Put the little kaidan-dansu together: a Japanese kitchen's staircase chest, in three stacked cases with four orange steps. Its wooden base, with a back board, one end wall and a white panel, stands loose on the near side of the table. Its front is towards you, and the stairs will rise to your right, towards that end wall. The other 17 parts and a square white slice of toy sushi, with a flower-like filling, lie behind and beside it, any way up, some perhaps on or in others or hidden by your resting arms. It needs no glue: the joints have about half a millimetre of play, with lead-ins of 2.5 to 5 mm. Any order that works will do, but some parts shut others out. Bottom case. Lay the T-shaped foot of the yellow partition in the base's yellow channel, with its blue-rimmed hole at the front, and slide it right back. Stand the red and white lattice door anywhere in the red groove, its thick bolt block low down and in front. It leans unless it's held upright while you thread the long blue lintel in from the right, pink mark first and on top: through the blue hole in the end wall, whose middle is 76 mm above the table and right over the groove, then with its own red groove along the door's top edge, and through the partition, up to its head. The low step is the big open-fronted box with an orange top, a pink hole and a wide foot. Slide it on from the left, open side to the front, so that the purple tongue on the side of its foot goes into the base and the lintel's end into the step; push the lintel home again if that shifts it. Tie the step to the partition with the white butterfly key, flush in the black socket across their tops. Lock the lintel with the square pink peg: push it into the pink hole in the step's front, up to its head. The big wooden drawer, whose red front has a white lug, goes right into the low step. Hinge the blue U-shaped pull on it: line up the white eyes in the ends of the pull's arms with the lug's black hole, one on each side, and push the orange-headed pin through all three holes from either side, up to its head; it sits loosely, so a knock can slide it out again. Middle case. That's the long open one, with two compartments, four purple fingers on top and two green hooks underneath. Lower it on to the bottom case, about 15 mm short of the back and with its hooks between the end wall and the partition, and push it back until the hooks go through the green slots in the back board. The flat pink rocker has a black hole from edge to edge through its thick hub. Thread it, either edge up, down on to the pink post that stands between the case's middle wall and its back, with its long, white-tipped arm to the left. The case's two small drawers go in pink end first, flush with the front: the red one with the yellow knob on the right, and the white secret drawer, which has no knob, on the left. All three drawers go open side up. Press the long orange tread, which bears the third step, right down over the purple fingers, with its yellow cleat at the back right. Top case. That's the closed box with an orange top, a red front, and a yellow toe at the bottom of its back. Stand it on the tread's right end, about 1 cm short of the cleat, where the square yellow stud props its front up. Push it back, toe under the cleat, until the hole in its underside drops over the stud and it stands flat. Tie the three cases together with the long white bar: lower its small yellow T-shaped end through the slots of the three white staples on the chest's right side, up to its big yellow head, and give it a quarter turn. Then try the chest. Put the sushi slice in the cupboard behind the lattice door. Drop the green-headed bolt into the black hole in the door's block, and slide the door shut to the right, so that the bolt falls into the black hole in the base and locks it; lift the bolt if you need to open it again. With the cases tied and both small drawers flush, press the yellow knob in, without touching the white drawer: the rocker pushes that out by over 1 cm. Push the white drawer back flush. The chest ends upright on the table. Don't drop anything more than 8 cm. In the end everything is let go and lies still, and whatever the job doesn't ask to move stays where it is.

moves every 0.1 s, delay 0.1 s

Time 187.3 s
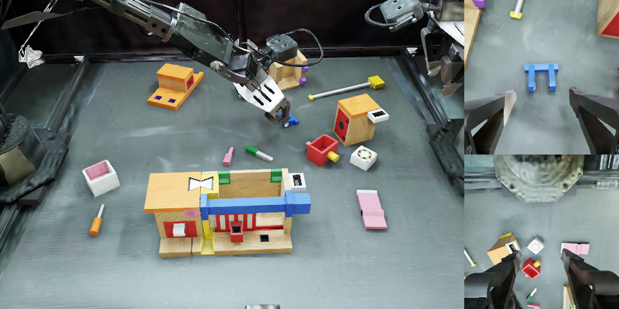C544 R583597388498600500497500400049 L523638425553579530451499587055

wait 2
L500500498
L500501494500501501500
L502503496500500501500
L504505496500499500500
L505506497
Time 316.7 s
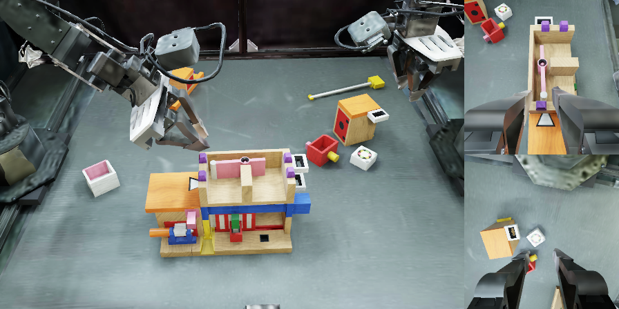C544 R573604391500600500517500401028 L489603363571571501498500600020

R472511511500488502500 L469493511500501511500
R472513512500488502500 L465497517500500514500
R479507509500493502500 L475500514500498510500
R477507509500492503500 L473501515499498510500
R472509511500489503500 L467500515500500512500
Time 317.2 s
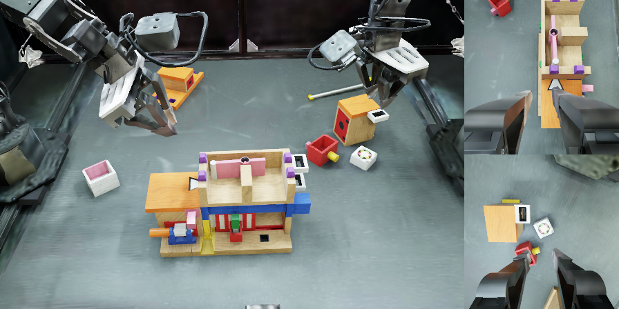C544 R562611395501600500535500406025 L476599367558581501498499600020

R468511512500487502500 L463498518500501513500
R468512513500487502500 L462499518499501514500
R467513513501487503500 L461500518499501514500
R468513513501487503500 L461500517500500514500
R471515512500487503500 L461501517500500514500
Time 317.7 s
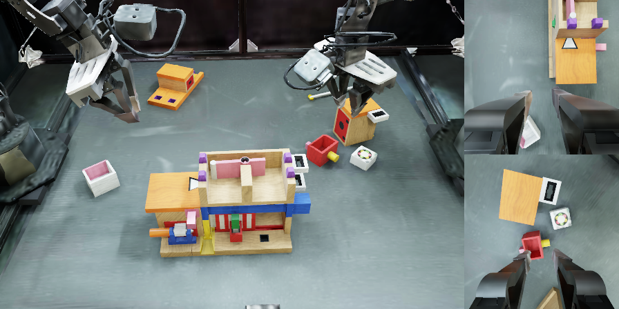C544 R552618398502600500552499415025 L462598374544590501500500600020

R475518511500487503500 L460501517500501515500
R477518511500488503500 L461501518500501514500
R483515507500493503500 L460501518499501514500
R490511506500497503500 L461502518500501515500
R493508504 L464501516500500514500
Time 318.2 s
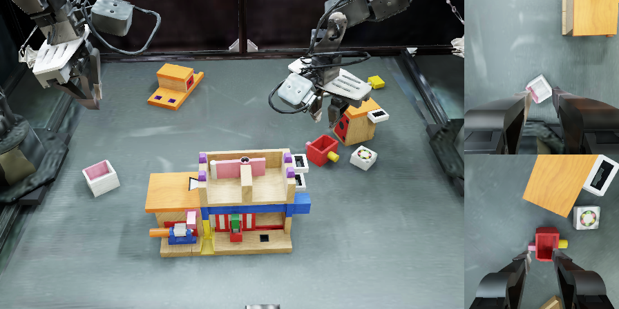C544 R542629401501600500568499427025 L443597382523597501501499600020

R497505504 L475502510500500510500
R500501503 L479502508499501508500
R501499503 L481502508499501508500
R500497503 L482501508499500508500
R501497503 L484502506500500507500
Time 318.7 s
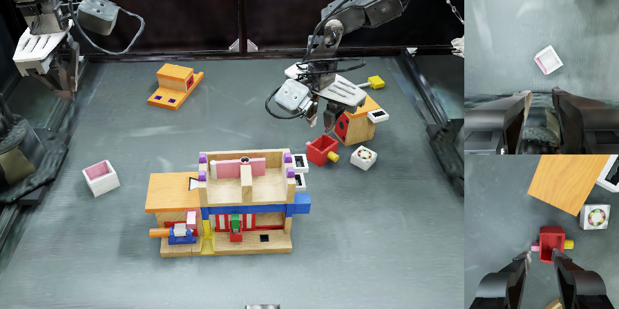C544 R541632402500600500569500427025 L433597387510599500501500600020

R501497503 L487502504500501506500
R501497503 L489502503499501505500
R500496502 L491503504499501505500
R500497501 L491503504500501504500
R500497500 L491502503500500504500
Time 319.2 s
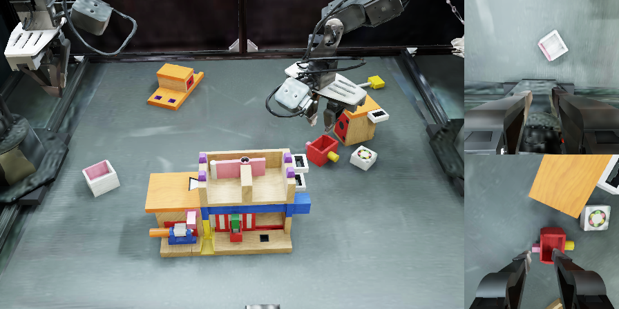C544 R541631402499600499568500427025 L428596389504600500501500600020

L492502502499501505500
L495502501499501504500
L498503501
L499503500
L500503499
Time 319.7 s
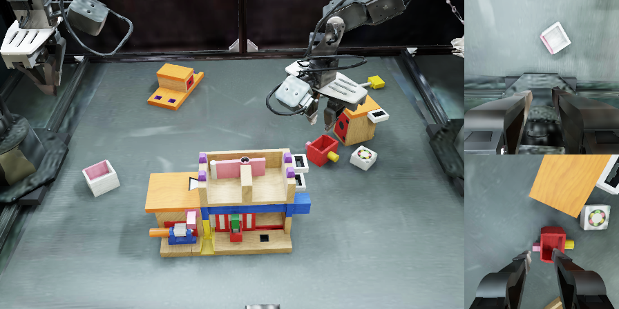C544 R541631402499600500568500427025 L425596390502600500501499600020

L500503499
L500503499
L500503499
hold
hold
hold
